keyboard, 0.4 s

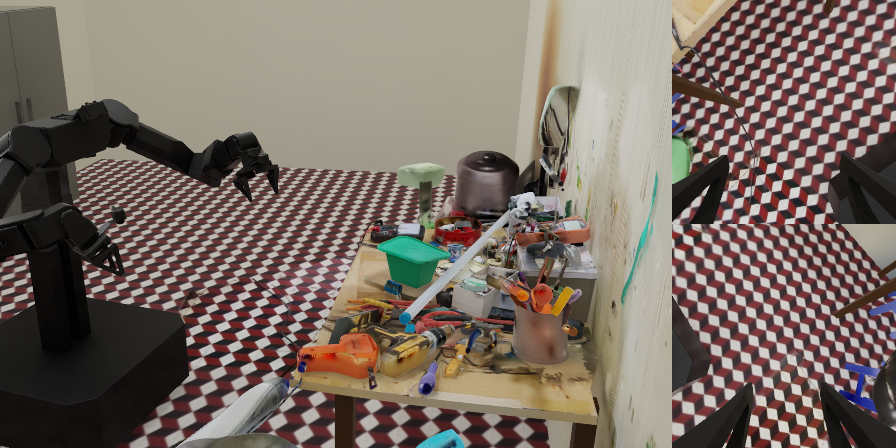R -518 675 1543, 50 84 22, 61 -15 -78, 53. L -223 666 2092, 35 86 -37, -83 10 -55, 87. Base. Camera 818, 0 34 94, 100 0 0

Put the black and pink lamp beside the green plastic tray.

R> a5 r14 s10 q3 j2 L> d3 r15 s2 i2 e2 j1
